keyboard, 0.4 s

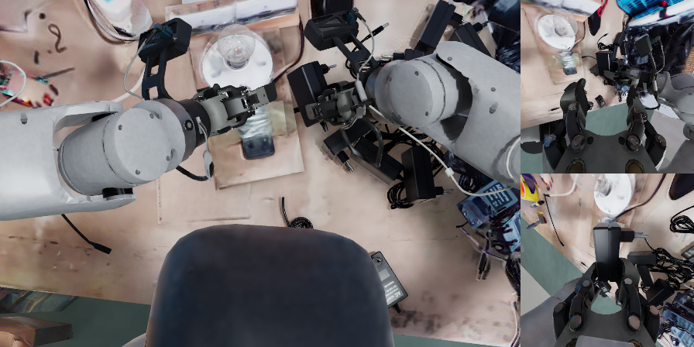R 87 1094 284, -50 86 12, 82 43 39, 34. L -17 968 262, 54 72 43, 76 -64 11, 68. Camera 1280, 0 99 17, 100 0 0

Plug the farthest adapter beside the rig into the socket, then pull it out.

R> a7 r27 s18 k7 e5 j11 x34 L> d17 f10 w5
